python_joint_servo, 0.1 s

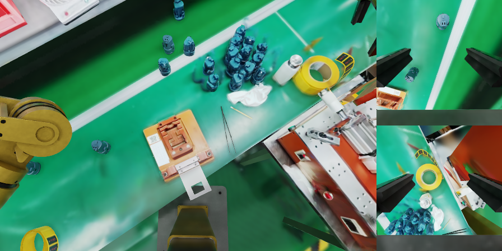R joints -1 89 142 -24 -76 107 72, 557 -437 274, -10 -34 -93, -98 -11 15, 91. L joints 2 107 -128 -113 113 135 -51, 281 497 181, 1 1 -100, 64 77 2, 91. Camera 201 -3 766, 25 2 -97, 1 -100 -2
right.servo_j([-0.019, 1.561, 2.470, -0.417, -1.331, 1.862, 1.251])
right.gripper.move(0.091)
left.servo_j([0.037, 1.866, -2.240, -1.970, 1.967, 2.351, -0.892])
left.gripper.move(0.091)

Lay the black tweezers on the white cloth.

right.servo_j([-0.023, 1.554, 2.519, -0.181, -1.342, 1.747, 1.199])
